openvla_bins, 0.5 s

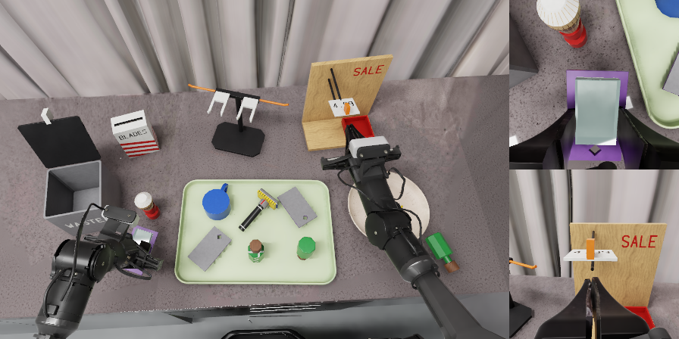R 203 -82 748, -16 -84 52, 99 -16 5, 0. L -256 174 761, 4 14 99, 95 30 -8, 38. Camera 848, -2 -46 -89

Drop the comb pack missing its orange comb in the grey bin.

128 128 128 128 128 128 0 84 66 103 164 98 102 69
